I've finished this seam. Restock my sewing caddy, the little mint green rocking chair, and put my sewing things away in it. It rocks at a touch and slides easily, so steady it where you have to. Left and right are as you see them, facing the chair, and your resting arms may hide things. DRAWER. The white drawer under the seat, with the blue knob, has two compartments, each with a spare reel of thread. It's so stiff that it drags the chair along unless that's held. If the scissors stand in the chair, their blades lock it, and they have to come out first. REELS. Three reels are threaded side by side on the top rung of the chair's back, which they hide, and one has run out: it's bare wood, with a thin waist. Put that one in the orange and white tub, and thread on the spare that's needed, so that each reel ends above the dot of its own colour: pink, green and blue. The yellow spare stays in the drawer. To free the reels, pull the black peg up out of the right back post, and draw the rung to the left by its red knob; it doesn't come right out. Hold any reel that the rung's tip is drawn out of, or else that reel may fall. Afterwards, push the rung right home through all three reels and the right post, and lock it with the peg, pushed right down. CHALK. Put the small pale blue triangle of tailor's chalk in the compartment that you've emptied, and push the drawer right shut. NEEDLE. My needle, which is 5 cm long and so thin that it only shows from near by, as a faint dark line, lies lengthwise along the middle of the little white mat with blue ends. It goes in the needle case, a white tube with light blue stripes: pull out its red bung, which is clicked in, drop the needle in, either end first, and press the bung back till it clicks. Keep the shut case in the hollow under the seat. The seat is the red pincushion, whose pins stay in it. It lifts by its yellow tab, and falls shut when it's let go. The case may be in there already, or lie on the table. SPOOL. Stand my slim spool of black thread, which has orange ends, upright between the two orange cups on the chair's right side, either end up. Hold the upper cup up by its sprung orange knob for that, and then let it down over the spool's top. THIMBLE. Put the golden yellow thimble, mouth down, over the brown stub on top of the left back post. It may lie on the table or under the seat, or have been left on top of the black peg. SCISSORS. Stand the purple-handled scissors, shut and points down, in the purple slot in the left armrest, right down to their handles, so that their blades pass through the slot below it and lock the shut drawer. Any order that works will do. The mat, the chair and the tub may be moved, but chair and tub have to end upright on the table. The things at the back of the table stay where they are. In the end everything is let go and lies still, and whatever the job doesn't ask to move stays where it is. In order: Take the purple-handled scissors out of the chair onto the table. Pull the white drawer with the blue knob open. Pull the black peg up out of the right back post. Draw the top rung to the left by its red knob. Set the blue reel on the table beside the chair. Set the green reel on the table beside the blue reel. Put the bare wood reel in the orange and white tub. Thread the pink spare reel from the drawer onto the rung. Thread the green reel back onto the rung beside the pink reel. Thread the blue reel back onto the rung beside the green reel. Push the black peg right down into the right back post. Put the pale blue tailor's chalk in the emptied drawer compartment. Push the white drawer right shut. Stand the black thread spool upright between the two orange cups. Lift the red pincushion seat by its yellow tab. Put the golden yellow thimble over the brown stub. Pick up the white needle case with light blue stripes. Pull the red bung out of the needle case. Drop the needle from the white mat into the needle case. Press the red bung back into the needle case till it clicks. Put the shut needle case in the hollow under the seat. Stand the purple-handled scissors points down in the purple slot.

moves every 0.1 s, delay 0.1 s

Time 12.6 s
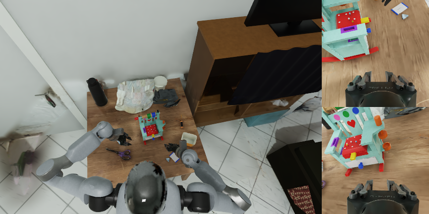C559 R516832366459573554591533525035e611789264 L453831368549586512510508401035e358758295

R470506513496499503500e487511535 L519488516500492486500
R475504512497499502500e492505532 L517490513500493489500
R480504509497499502500 L513492511501494491500e499500497
R489502507 L508495506501497494500e498495499
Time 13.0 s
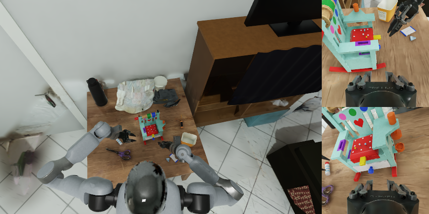C559 R504834371454574550589538525035e607793276 L461826374563576518522505403035e358760292

R491502505e504493518 L504497504500497496500
R490502504499499501500e507489521 L506496505500497495500
R492503504 L507496505500497495500
R493503504499500500500 L506496505500498496500
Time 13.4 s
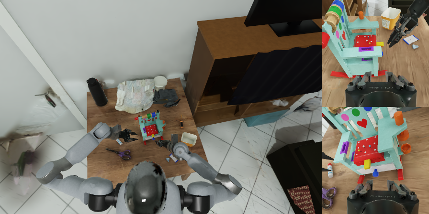C559 R500834373453574548588540525035e606792283 L464824376567571521527504404035e358760292

R493502503498500501500e504491517 L505496504500498497500
R494501503e509485520 L504497504500498497500
R498501504 L504497503500498497500e498494501
R495502502 L504497503500498497500e498493502
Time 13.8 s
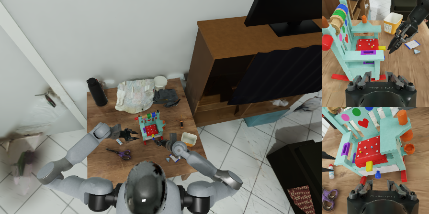C559 R497835374452574547588542524035e607789289 L466823377570568523529502404035e358761292

R494501502499499501500e504490514 L502498503500499498500
R497501502e506488513 L502499501
R502501503
hold
